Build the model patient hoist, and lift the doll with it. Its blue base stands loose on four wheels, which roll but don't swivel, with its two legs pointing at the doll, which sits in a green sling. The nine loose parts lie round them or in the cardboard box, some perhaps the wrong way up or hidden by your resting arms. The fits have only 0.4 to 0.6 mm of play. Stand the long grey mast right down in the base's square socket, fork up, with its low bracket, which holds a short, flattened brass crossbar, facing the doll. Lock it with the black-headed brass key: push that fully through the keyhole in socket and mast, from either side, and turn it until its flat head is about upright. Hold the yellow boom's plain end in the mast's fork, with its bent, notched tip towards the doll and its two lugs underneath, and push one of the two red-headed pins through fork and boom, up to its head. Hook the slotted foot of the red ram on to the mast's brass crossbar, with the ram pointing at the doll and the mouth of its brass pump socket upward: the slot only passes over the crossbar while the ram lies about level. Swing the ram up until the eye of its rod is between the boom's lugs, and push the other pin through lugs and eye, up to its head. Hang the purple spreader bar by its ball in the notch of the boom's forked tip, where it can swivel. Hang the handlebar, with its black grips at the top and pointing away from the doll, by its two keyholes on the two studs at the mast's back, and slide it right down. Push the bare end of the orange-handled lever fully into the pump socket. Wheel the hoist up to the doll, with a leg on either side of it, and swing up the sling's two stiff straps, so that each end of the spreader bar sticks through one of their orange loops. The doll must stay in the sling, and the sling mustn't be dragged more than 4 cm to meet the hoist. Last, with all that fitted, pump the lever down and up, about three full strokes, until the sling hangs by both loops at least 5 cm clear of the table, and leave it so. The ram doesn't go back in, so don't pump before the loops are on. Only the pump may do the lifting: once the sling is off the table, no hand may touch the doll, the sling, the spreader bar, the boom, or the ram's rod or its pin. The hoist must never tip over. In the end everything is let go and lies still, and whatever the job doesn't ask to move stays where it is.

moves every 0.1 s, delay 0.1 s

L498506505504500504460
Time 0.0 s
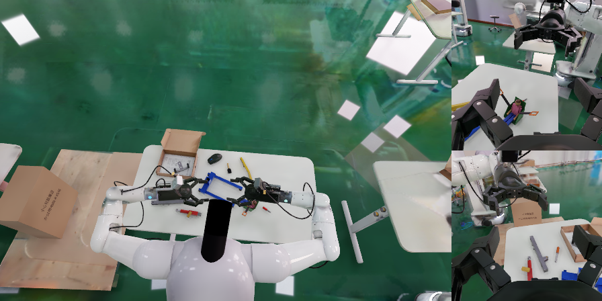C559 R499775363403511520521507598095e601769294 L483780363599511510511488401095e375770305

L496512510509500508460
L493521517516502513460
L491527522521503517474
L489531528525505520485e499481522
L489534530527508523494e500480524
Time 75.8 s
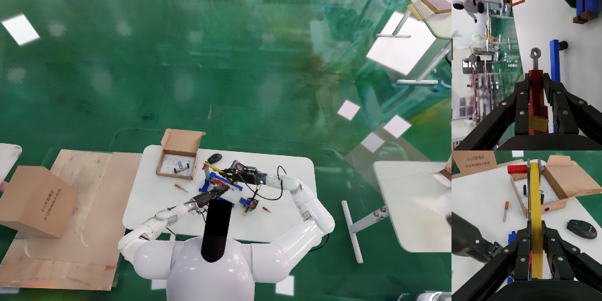C559 R492811403424551539546500589012e597757317 L505851397578533553482593470020e396791302

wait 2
L500495501498500495508
L500489500495500489500
L499485501494497485500
L498482502494495484500
L498483501494492483500
L497483501494490483500
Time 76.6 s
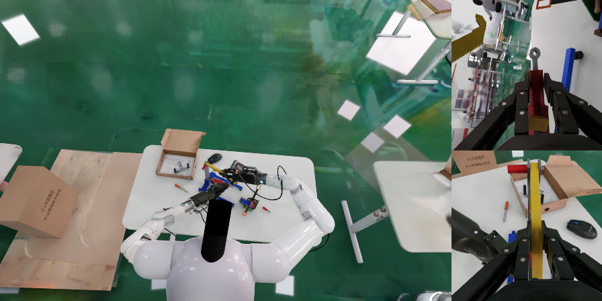C559 R492811403424551539546500589012e597757317 L504843398581520555503592462021e399794300

L496486500493490483500
L495487500493491483500
L494487501493491482500
L493487501493491482500
L493488502492491483500
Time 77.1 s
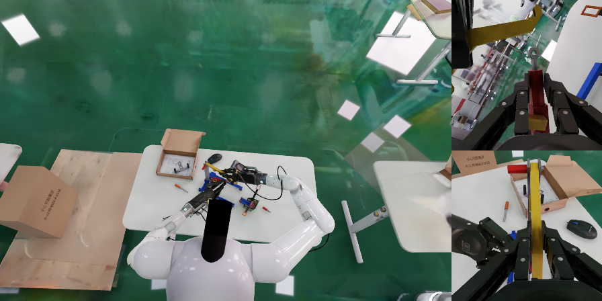C559 R492811403424551539546500589012e597757317 L501835400575504566534583456020e405799291

L492489502491492483500
L491489503491492483500
L490489503491492483500
L489490504490492483500
L489491504489492484500
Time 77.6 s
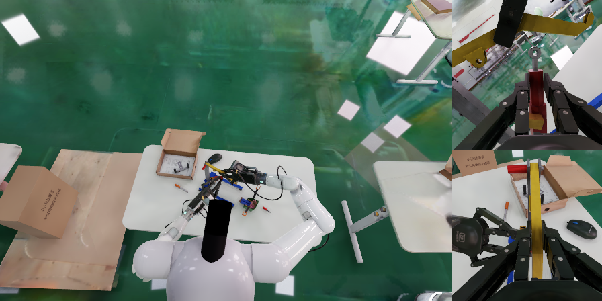C559 R492811403424551539546500589012e597757317 L494828404562494578565558452019e411802282

L488493505489493485500
L488495504490494485500
L493497502494496491500
L495498502494496493500
L494498502494496492500
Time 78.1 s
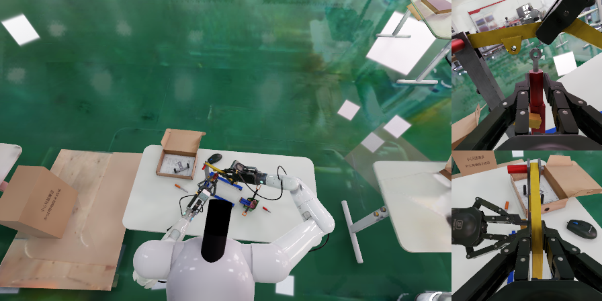C559 R492811403424551539546500589012e597757317 L489824407552495585581534452019e413802276

L494499501494497492500e496498496
L495499502495498493500e495498498
L496500501497499496500
L495501501497498497500
L494500502495497495500
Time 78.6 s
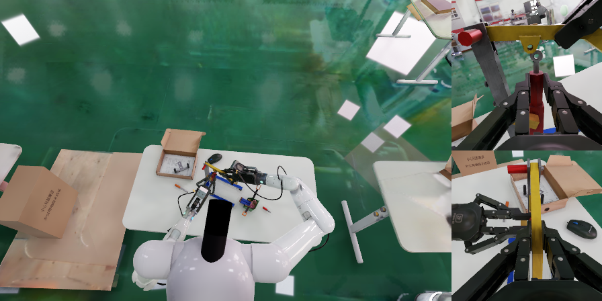C559 R492811403424551539546500589012e597757317 L486823408548496588586521453018e413802274

L494500502495497494500
L497501500497499496500e497499499
Le497499501
hold
hold
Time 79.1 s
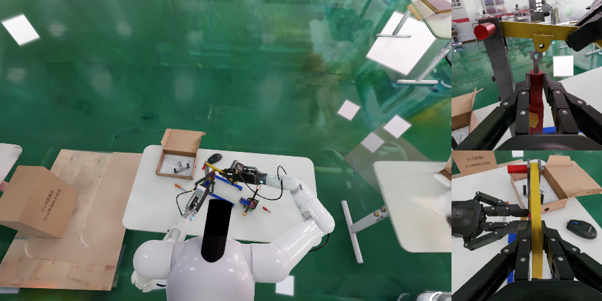C559 R492811403424551539546500589012e597757317 L484823409546498589588513455018e412802273

hold
L500500500500500500490
L500499500500499498490
L500498500500499498492
L500499500500499499492
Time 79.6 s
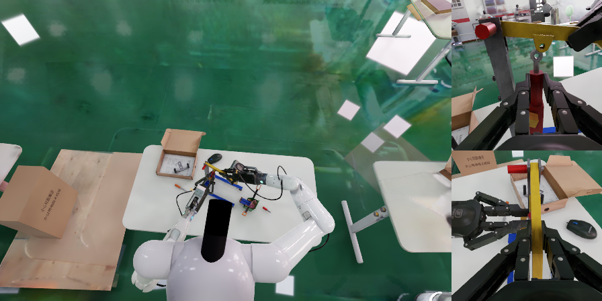C559 R492811403424551539546500589012e597757317 L484823409545498589589512455018e413802273

L500499500500500500492
hold
hold
R499502500500500502490
R499503500501500504490
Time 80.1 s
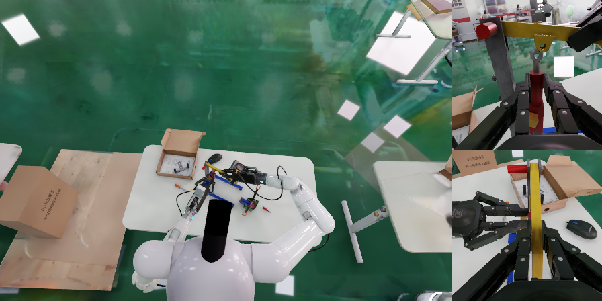C559 R492811403423551539545500589012e597758316 L484823409545498589589512455018e413802272

R498504500501501504490 L501499501
R498504500501501504490 L501499501
R499503500501500504490 L500499500
R499504500500501504490 L500499498
R498504500501501505490 L500499499
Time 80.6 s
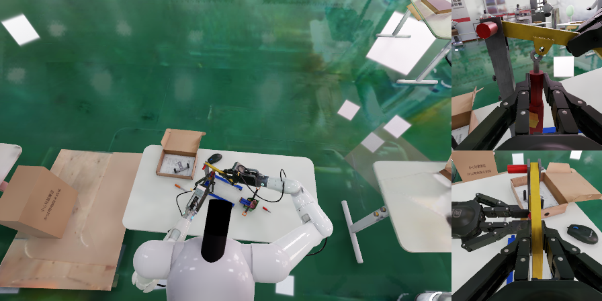C559 R492812404420545541546500589012e596763313 L484823409545498589589512455018e413802273

R498505501502500505490 L500500500e496499505
R497506501502500507490 Le495499505
R496506502503501508490
R497506501501501507490
R497506501501501506490
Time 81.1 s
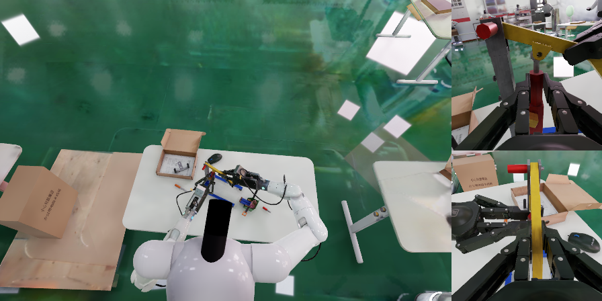C559 R491815404416534543545499589012e593771310 L484823409545498589589512455018e412802273

R496505502502501507490
R497504501500501505490
R498502500
hold
hold
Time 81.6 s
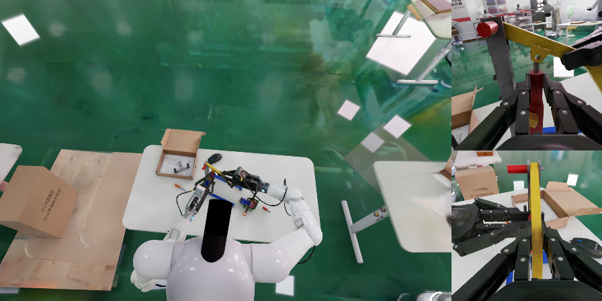C559 R490816404415528544546500589012e589776309 L484823409545498589589512456018e412802273

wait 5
R500501501500500501514
R500501501500500501514
R499501500500500500511
hold
R501502500
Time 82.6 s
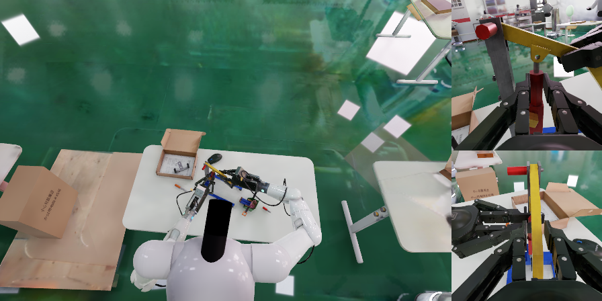C559 R490816404414527544546500589024e589777309 L484823409545498589589512455018e412802273

R502502500
hold
R510499495501499499500
R519499490502499497500
R526501490503498494500
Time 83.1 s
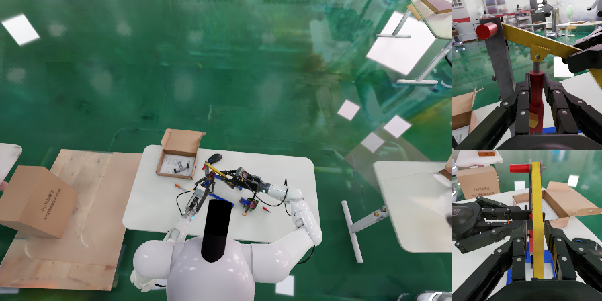C559 R492816403414528544545499589024e590776309 L484823409545498589589512455018e412802273

R527502489505497492500
R529503492507496489500
R529505492508495487500
R537509491513492481500
R543512489516488476500
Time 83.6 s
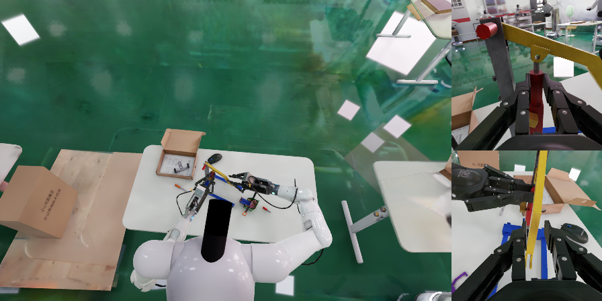C559 R505819397417539540536481591024e597769305 L484823409545498589589512455018e412802273

R547515490517486473506
R546515493517484473506
R544516493516482473500
R542516494516481473500
R540515495515479473500
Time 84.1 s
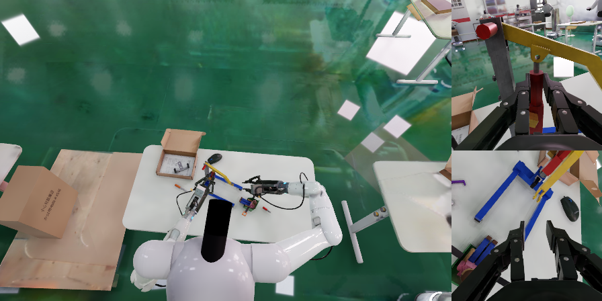C559 R527830390432566533490448585029e603758307 L484823409545498589589512455018e412802273

R540517495514478473500
R537515497513476474500
R536516496511475475500
R533516496510473476500
R530516495509471476500
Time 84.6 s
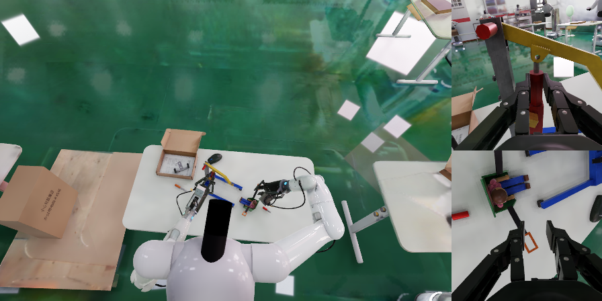C559 R548841385457587525432451555030e603751311 L484823409545498589589512455018e412802273

R527516494507469478500
R525516494505468479500
R521516494503468480500
R516514494503467482500
R508512494501468485500e490491516
